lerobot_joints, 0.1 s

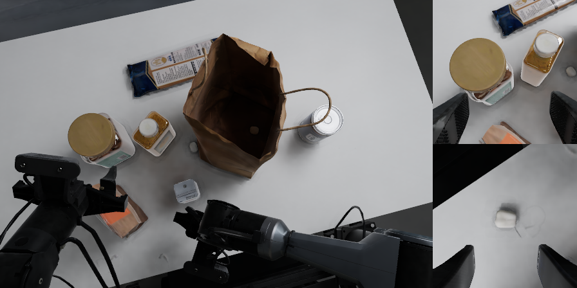R joints 80 109 -73 12 59 -91, 126 37 87, -14 10 -98, 55 84 1, 52. L joints -20 68 -64 -1 55 7, 297 207 264, 57 -18 -80, -38 -92 -6, 69. Camera 204 15 791, 16 -6 -99, -25 -97 2
{"right_j1.pos": 79.6, "right_j2.pos": 109.4, "right_j3.pos": -72.7, "right_j4.pos": 12.1, "right_j5.pos": 58.5, "right_j6.pos": -90.7, "right_grip.pos": 52, "left_j1.pos": -20.4, "left_j2.pos": 67.8, "left_j3.pos": -64.3, "left_j4.pos": -0.7, "left_j5.pos": 55.1, "left_j6.pos": 6.8, "left_grip.pos": 70}

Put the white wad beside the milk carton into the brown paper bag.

{"right_j1.pos": 80.4, "right_j2.pos": 112.2, "right_j3.pos": -73.0, "right_j4.pos": 13.1, "right_j5.pos": 57.4, "right_j6.pos": -93.6, "right_grip.pos": 51, "left_j1.pos": -17.6, "left_j2.pos": 66.3, "left_j3.pos": -65.4, "left_j4.pos": -0.7, "left_j5.pos": 53.1, "left_j6.pos": 4.1, "left_grip.pos": 70}
